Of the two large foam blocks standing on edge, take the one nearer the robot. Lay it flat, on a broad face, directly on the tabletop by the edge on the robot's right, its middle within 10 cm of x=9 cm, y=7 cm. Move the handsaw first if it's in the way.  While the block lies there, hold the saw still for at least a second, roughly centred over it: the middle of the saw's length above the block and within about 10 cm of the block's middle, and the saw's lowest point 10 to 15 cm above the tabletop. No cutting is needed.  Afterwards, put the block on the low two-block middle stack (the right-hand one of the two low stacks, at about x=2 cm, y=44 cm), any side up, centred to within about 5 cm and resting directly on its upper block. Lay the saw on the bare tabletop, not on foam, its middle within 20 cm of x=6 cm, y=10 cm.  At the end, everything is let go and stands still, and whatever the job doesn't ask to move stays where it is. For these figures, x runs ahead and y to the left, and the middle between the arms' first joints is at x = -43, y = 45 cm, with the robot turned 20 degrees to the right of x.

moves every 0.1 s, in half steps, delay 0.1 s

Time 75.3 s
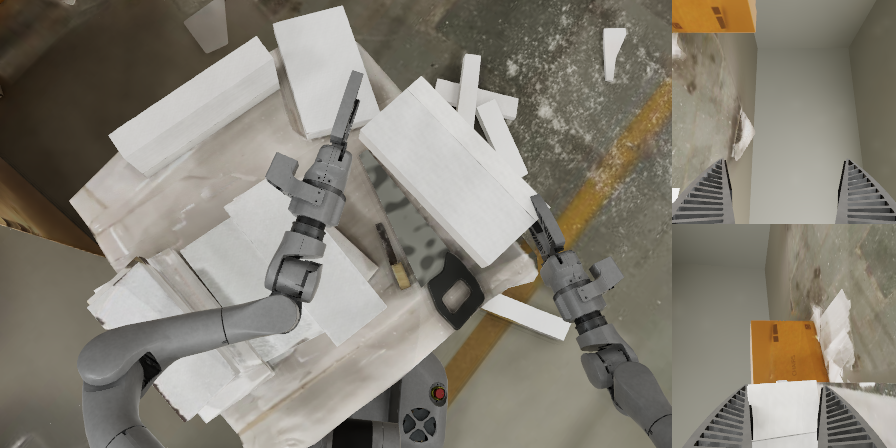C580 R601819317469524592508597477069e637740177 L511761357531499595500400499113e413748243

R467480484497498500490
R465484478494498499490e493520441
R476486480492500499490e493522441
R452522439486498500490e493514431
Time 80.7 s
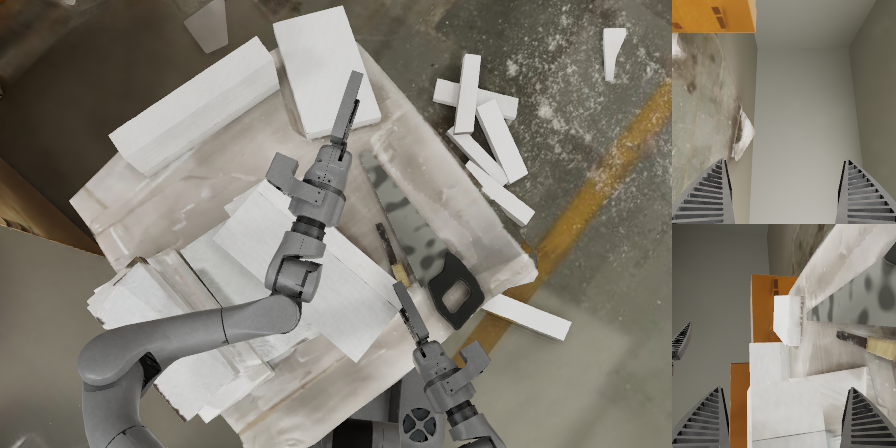C580 R533822273457524587511597479119e614762135 L511761357531499595500400499113e413748243

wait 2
R527496490
R550492484
R547498476
R522504479
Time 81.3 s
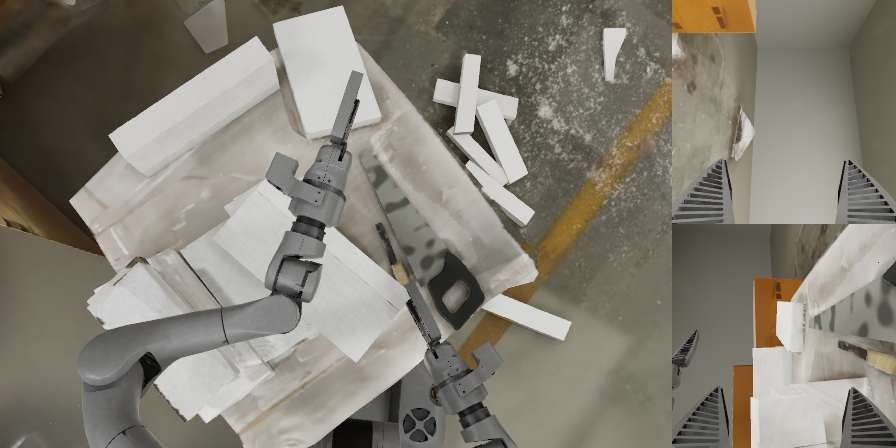C580 R540820272458523588511597480119e618758136 L511761357531499595500400499113e413748243

R519504482
R526498489
R522500487
R517502486
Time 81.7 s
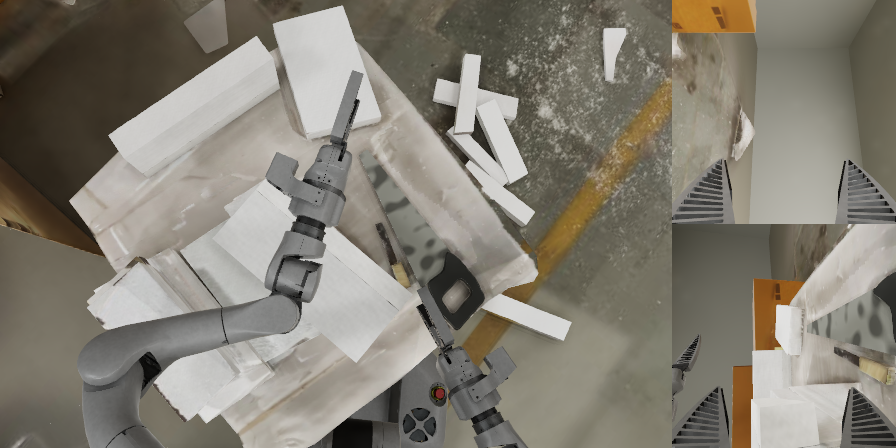C580 R545819270458523588511597479119e622752136 L511761357531499595500400499113e413748243

R514502488
R512502489e498488487
R511502492e494492485
R510506490
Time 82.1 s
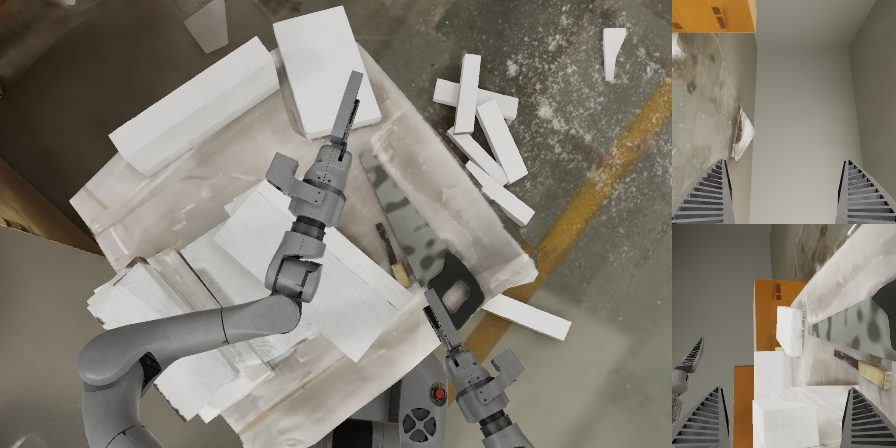C580 R548818269457523587511597480119e623749136 L511761357531499595500400499113e413748243

R511504492
R511502492
R508504494
R504504495
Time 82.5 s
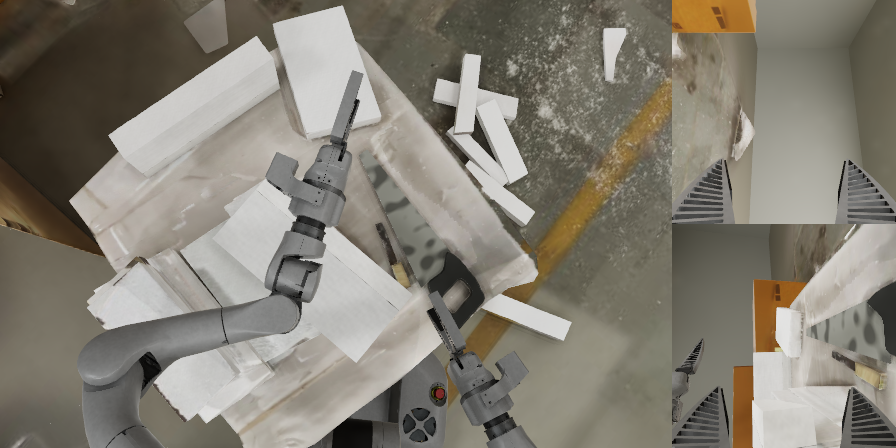C580 R549818268457523587511597479119e624747135 L511761357531499595500400499113e413748243

R503502498e494502492
Re493502490
R500506497
R500504497
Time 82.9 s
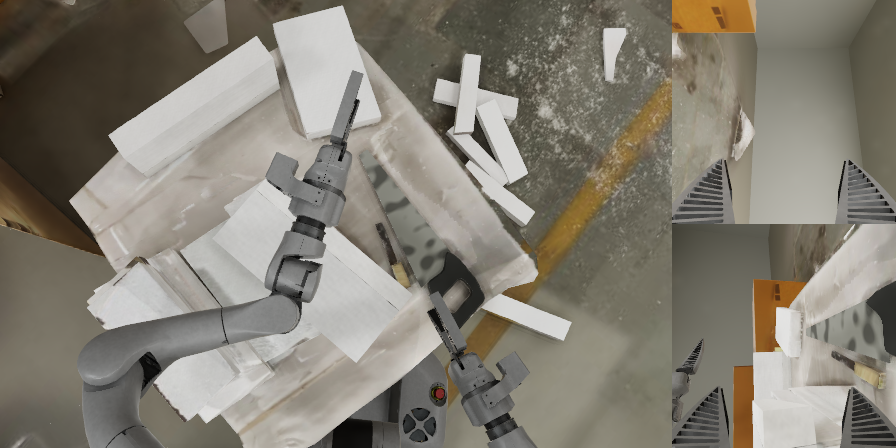C580 R550818268457523587510597479119e623747134 L511761357531499595500400499113e413748243

hold
hold
hold
hold
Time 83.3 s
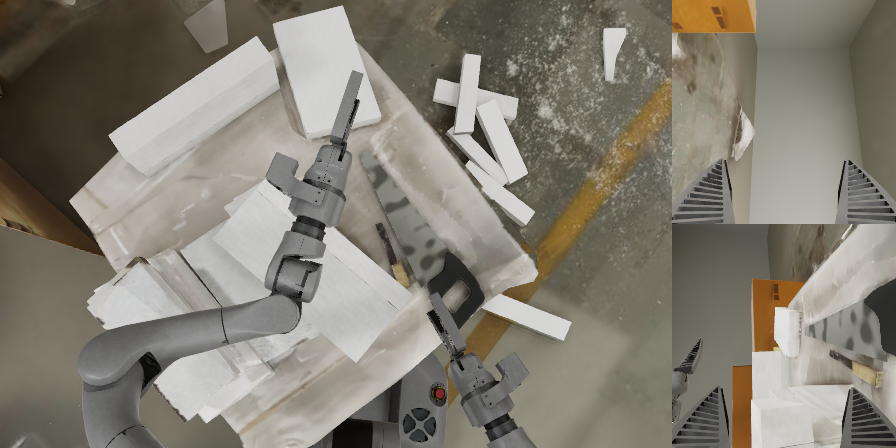C580 R550819267457524587511597479119e623747134 L511761357531499595500400499113e413748243

hold
hold
hold
hold
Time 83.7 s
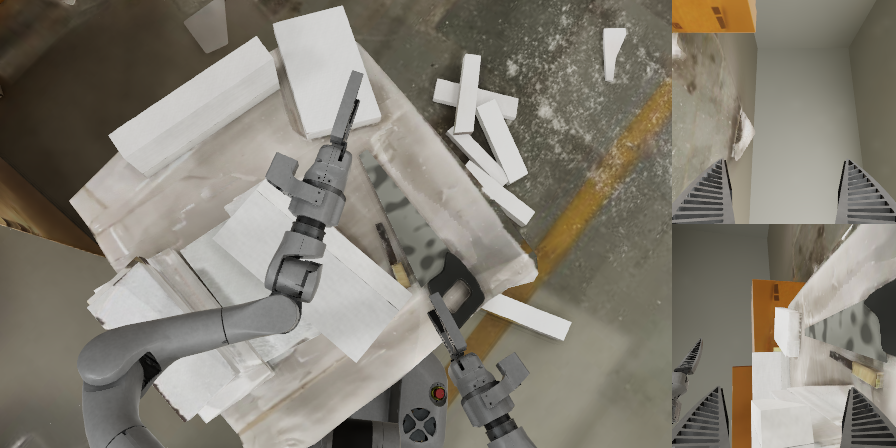C580 R550819267457524587511597479119e623747134 L511761357531499595500400499113e413748243

hold
hold
hold
hold
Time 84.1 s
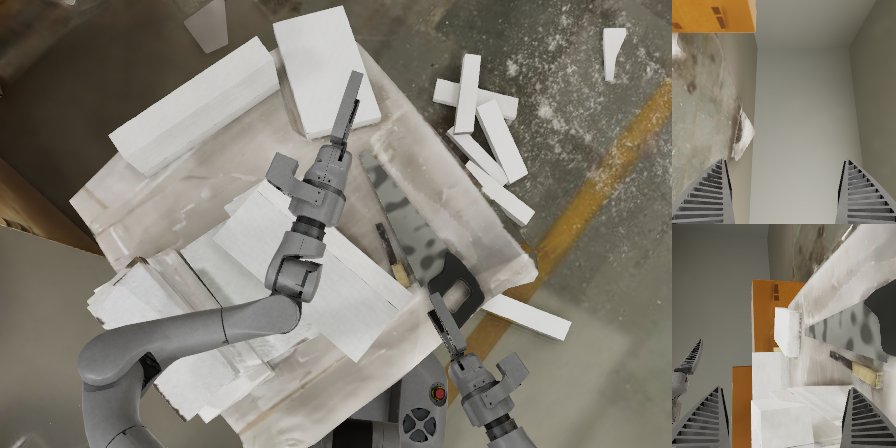C580 R550819267457524587511597479119e623747134 L511761357531499595500400499113e413748243

hold
hold
hold
hold
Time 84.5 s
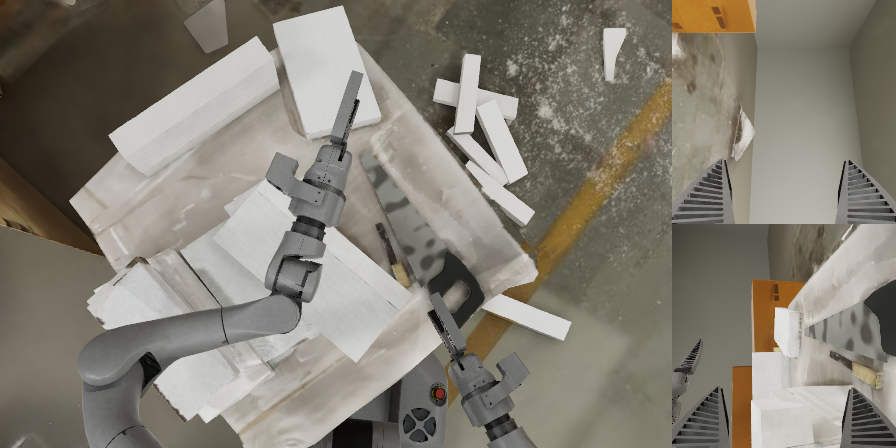C580 R550819267457524587511597479119e623747134 L511761357531499595500400499113e413748243

done
